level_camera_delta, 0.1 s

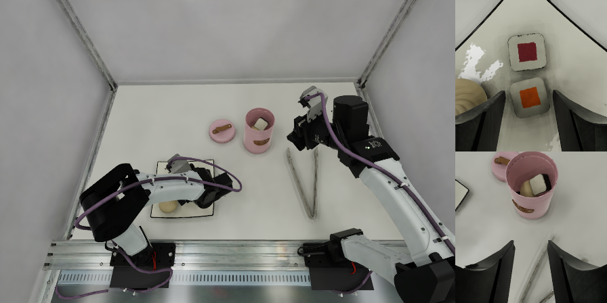R 182 606 410, -54 49 69, 79 1 62, 36. L -174 807 324, -57 58 58, 71 1 70, 55. Camera 846, -2 87 50, 100 3 0

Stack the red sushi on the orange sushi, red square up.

R500500500500500500499 L499472499499500499501
